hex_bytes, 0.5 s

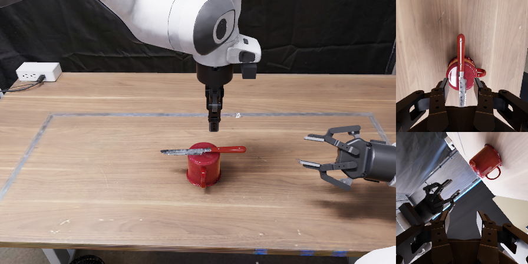R 231 482 505, -97 0 26, -17 76 -62, 43. L 30 464 597, 0 100 0, -2 0 -100, 38. Camera 651, -1 65 76, 100 1 0

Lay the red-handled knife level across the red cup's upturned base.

8008008008008008008008038018028008008008C1
